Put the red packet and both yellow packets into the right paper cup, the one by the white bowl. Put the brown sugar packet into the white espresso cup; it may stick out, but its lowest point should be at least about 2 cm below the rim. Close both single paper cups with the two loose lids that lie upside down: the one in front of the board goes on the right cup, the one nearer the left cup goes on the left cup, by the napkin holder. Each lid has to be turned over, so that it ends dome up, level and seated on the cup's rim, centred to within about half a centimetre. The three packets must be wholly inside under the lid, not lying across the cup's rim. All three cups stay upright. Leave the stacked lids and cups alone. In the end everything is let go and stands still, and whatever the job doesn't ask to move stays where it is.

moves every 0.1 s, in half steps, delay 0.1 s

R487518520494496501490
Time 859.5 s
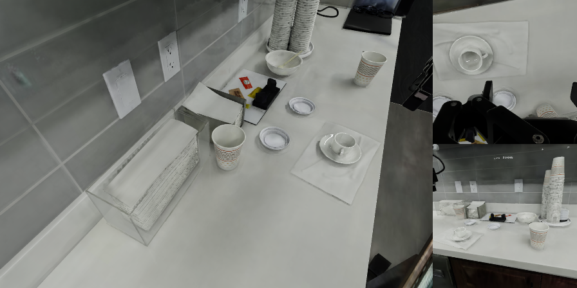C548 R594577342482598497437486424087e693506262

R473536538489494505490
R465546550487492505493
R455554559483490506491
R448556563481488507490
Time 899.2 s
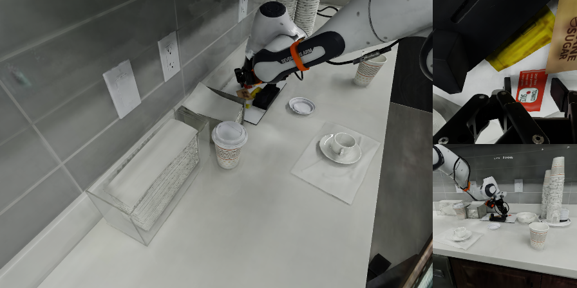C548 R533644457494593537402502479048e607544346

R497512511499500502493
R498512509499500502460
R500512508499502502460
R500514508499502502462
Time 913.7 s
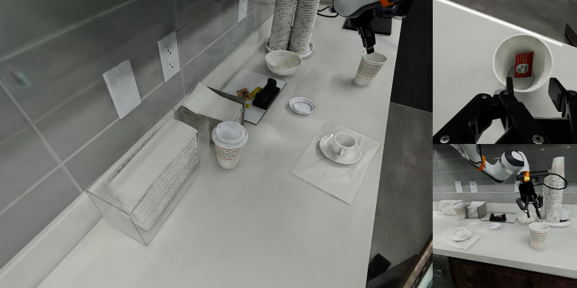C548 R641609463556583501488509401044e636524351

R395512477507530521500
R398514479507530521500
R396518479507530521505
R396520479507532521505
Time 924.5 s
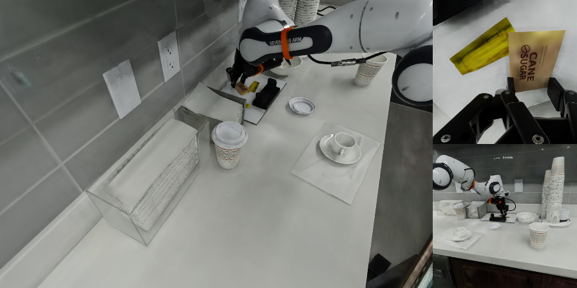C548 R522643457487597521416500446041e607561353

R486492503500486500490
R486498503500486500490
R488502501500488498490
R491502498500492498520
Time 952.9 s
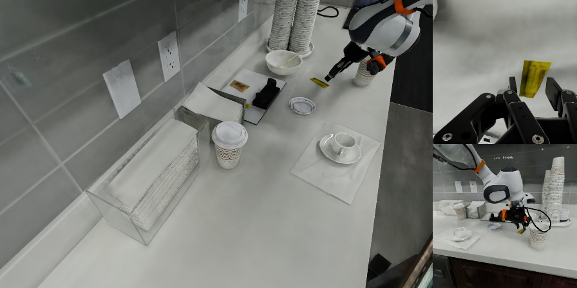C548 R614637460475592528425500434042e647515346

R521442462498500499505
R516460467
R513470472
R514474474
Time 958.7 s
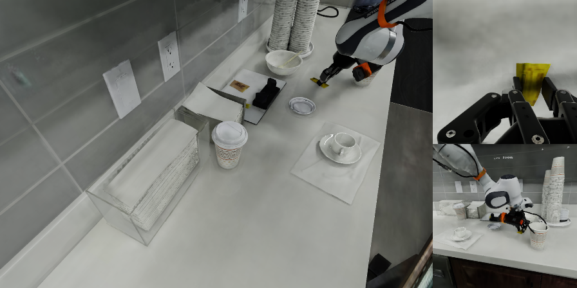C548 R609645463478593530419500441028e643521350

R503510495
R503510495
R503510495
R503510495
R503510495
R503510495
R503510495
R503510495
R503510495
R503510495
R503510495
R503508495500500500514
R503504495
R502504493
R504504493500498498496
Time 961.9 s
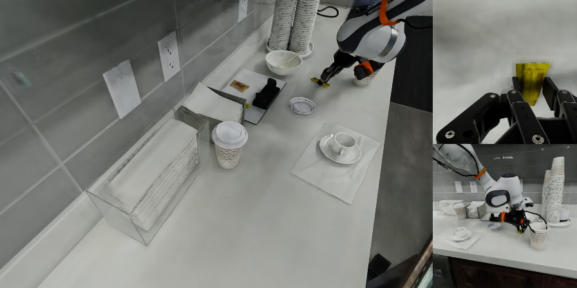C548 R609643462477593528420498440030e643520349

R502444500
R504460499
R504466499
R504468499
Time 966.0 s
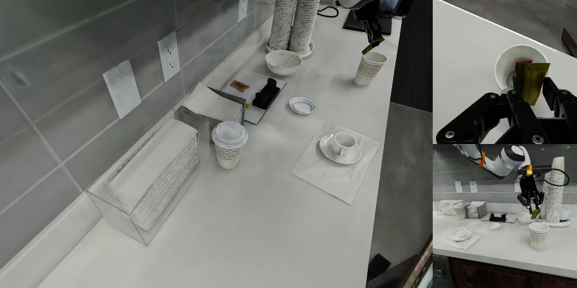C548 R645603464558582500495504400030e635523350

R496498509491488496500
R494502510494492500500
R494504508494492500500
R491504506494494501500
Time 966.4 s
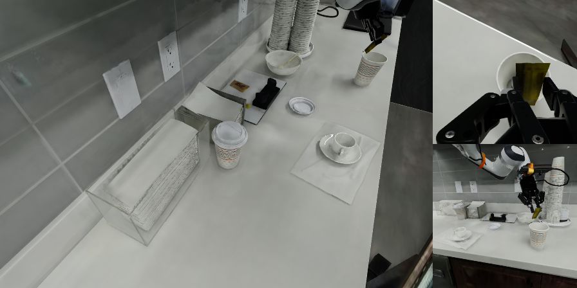C548 R646602465561580501499502400030e634524350

R491504506494494501500
R493504504
R494504501
R496504499
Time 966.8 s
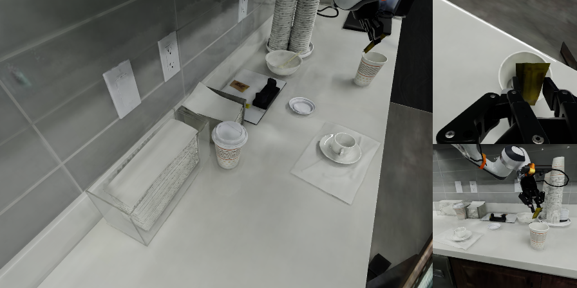C548 R645602466561579501502500400030e634525351

R498502499
hold
hold
hold
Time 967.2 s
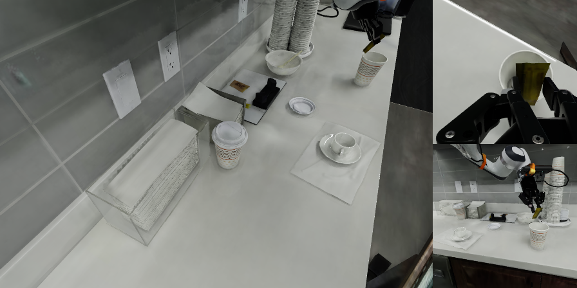C548 R645602466561579501502499400030e633526351

hold
hold
hold
R531504498
R559508497
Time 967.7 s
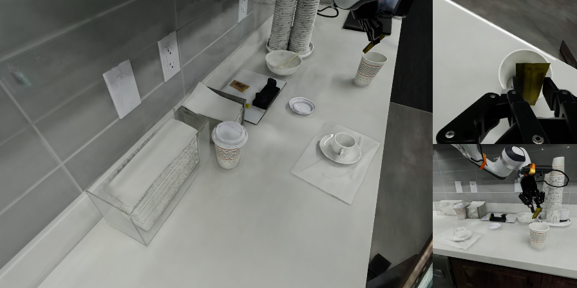C548 R645602466560580500502499400030e634526351

R567510497
R559538495
R540556494
R520554491
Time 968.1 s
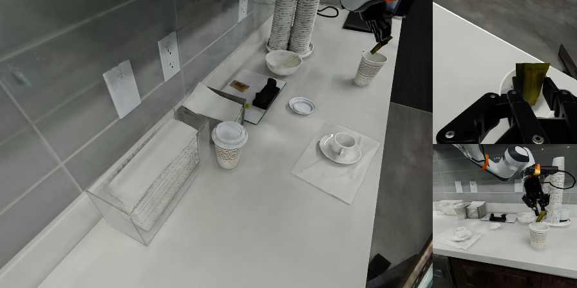C548 R654605466561579499500498400030e636526352

R508554492
R503550495
R501548498
R501544498
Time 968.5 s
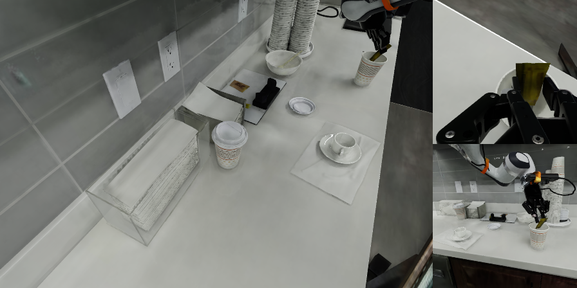C548 R655612465560580499502497400030e636526352

R502538500506502500500
R502532500506502500500
R502530500508502500500
R502530500508502500500
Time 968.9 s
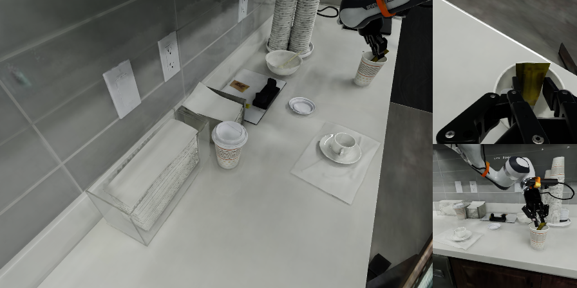C548 R655616465560580498502496400030e636527353

R502530500508502500500
R502526500506502500500
R502520501506502500509
R502514501506502500509
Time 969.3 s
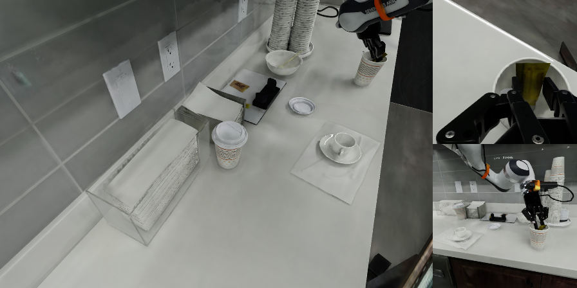C548 R655619465560580499502497400031e636528354

R502510501506502500507
R500508502506502500500
R500508502506502500500
R502508500506502500500
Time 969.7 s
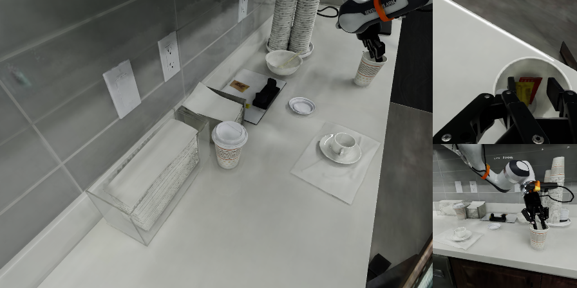C548 R655620465560580499502497400040e636528354

R502506500
hold
hold
R499494496
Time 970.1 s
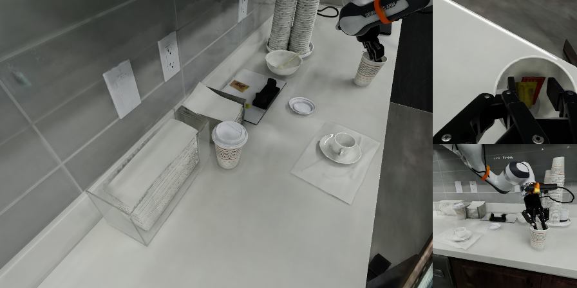C548 R656621466560580500500500400040e636528354

R497494497
R499494496
R499496496
R501498498
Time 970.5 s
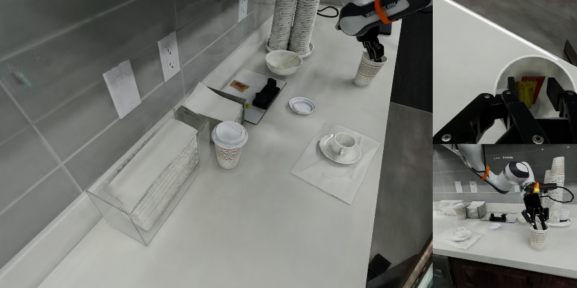C548 R655621466560580501501500400040e636527354

hold
hold
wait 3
R492468500
R486436502
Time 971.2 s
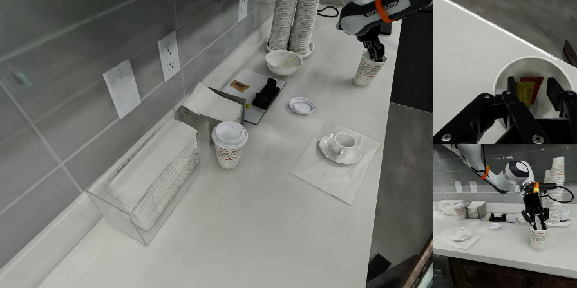C548 R656621465560580500501500400040e636527353

R458428496501504506500
R434432490503508512500
R425452488502510514500
R412476485503514518506
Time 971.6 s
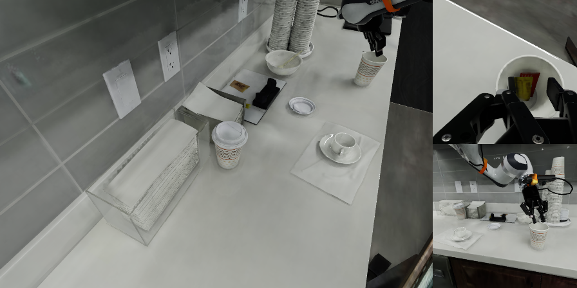C548 R651612465558582502500503400040e636524351

R403494485503516520506
R403504485503518520500
R399508484503518522500
R397508485504518524500
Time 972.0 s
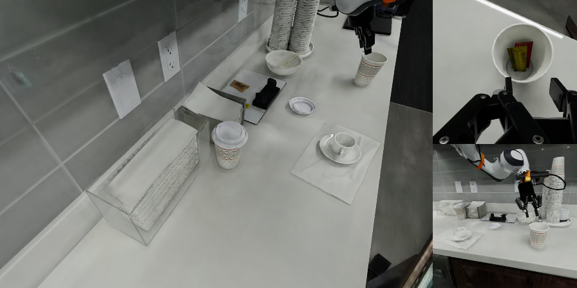C548 R638610463550587502494506400046e635523349

R401508486502518524500
R400510486504518524506
R398510487504518524506
R400512488504518524505
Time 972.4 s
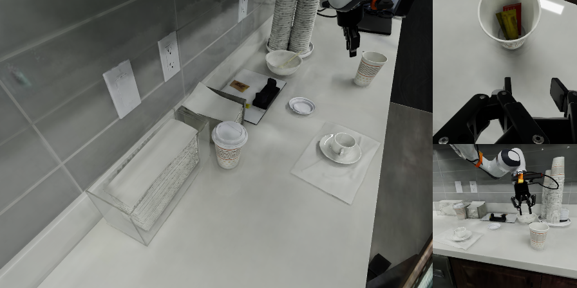C548 R624611461541591501485508401050e634523349

R397514491506516525500
R395514494506516525500
R399516493506516525500
R399518491506516525506
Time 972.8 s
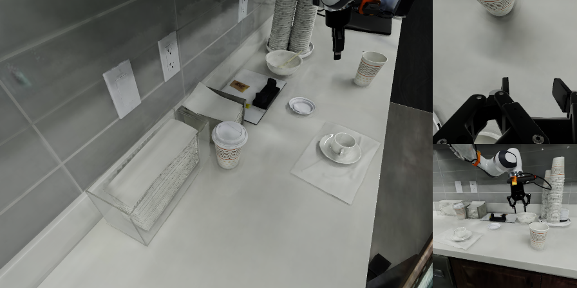C548 R610613459530595502477509403052e632523348

R396520489506518525506
R402522488506516523500
R400524486504516524500
R400526486504516526500
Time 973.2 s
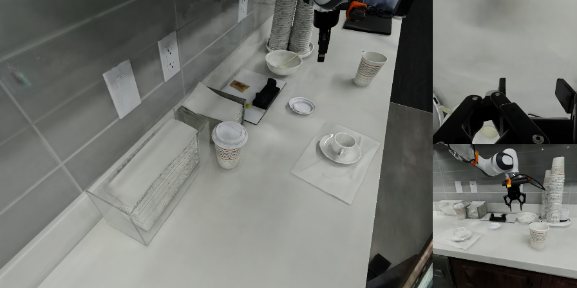C548 R596615458520598505469511406059e631523347

R404526487504516524500
R404528487506518523506
R402528488506518523506
R404528487504516524505
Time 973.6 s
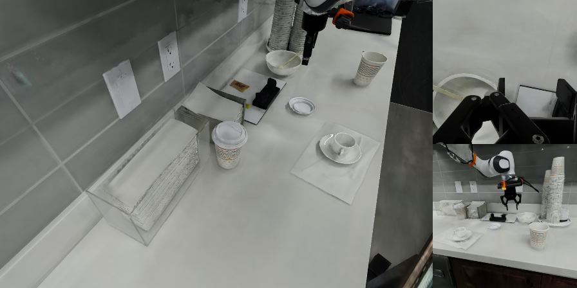C548 R582617456509599508461510409062e629523346

R402530488504516524500
R402530490504516526500
R405532491506516523500
R405534491506516523500
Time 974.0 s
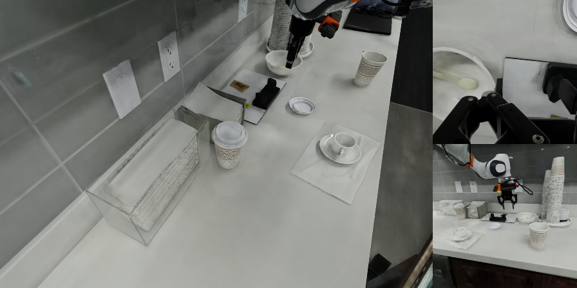C548 R568619454498599511453509412065e627523346

R402534490504518524500
R405532491504516524500
R405532491504516524500
R405532493506516523500
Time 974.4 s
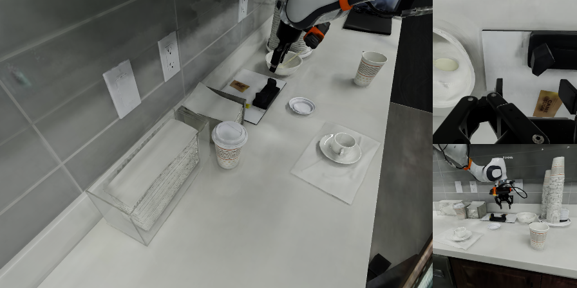C548 R554622452488598516446507416065e624524345

R412532494505516521500
R435528496502512516500
R446526497502510514500
R453522502501510512500
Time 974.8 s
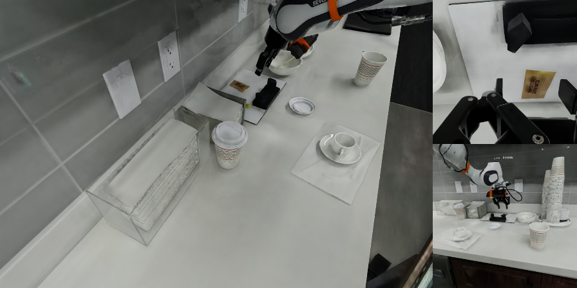C548 R542624450480596520441504420065e621526345

R455522503501510512500
R459522502501508510500
R463522501500506508500
R468520502500506508500
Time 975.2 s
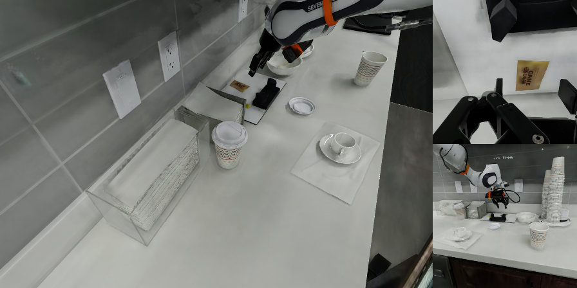C548 R537625450476594522438502422065e620527344

R470520504500506506500
R472520503500506506500
R472520505500504506500
R474518504500504506500
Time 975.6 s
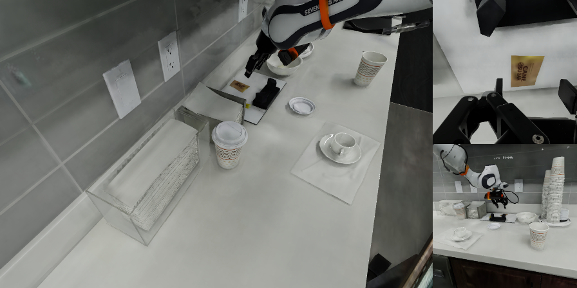C548 R534625449473593524436501423065e619528344

R481518507
R485516508
R489516507
R489516507
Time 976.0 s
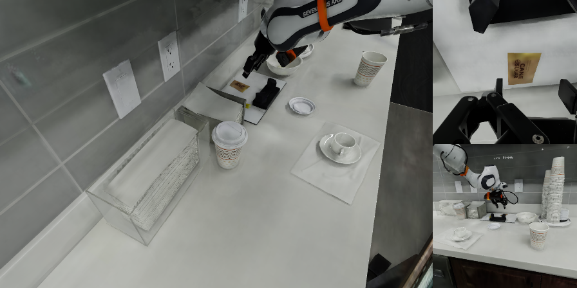C548 R532626449472593524435501424065e618528344

R489516507
R489516507
R492514508
R492510510
R497504511
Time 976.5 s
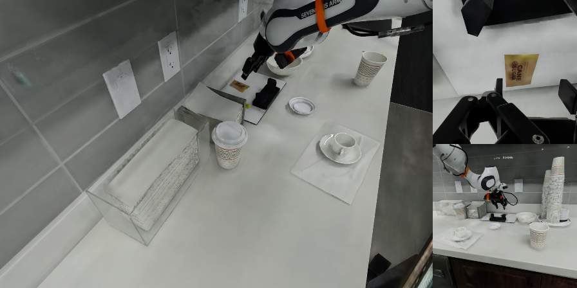C548 R531627448471593523434499425065e618529345

R498500509
R501498506
hold
hold
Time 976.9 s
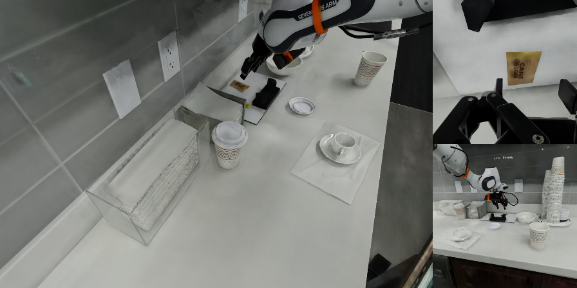C548 R530628450471593524434499425065e617531345

R503500497
R503500495
R503500495
R503500495
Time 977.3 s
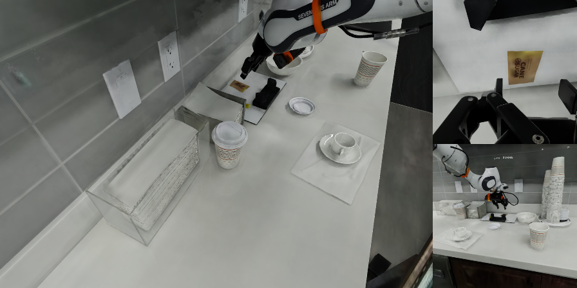C548 R530628450471593524435500424065e617531345

R503500495
R503500495
R501500496
R493524504
R486546512
R485548514
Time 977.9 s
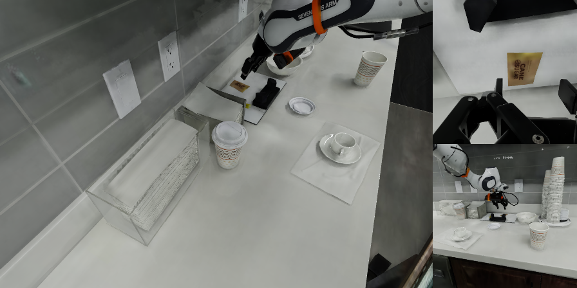C548 R531629450472593524435499424065e616531345

R479552522
R475548525502498501500
R474542527
R473538525
